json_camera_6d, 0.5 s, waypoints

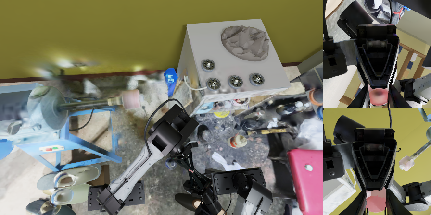R 140 295 676, -54 -84 7, -69 39 -61, 20. L 130 275 679, 54 84 -8, 49 -39 -78, 20. Camera 1006, 3 -32 -95
{"right": {"position": [0.140, 0.295, 0.676], "rotation": [-0.486, 0.373, 0.790, -0.688, 0.394, -0.609], "gripper": 0.020}, "left": {"position": [0.130, 0.275, 0.679], "rotation": [0.684, -0.389, 0.617, 0.486, -0.387, -0.783], "gripper": 0.020}}

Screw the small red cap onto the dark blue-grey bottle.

{"right": {"position": [0.139, 0.296, 0.676], "rotation": [-0.487, 0.382, 0.786, -0.684, 0.393, -0.615], "gripper": 0.000}, "left": {"position": [0.129, 0.276, 0.681], "rotation": [0.682, -0.387, 0.621, 0.489, -0.391, -0.780], "gripper": 0.000}}
